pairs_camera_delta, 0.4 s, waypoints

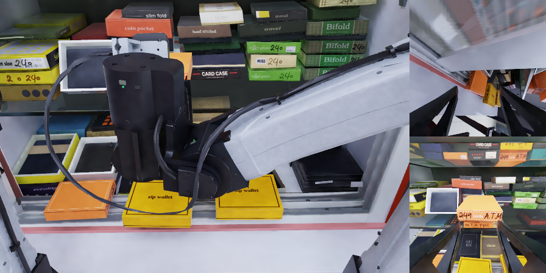R -77 -75 480, -5 -53 85, 100 -6 3, 64. L -375 91 530, 36 -3 93, 46 -86 -20, 72. Camera 495, -1 -85 -52

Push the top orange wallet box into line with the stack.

R: position x=-5 y=-21 z=+29 rotation rx=-0.2 ry=-1.1 rz=+2.9 grip=-1 | L: position x=+55 y=+72 z=+24 rotation rx=+3.5 ry=+5.6 rz=-15.7 grip=-1
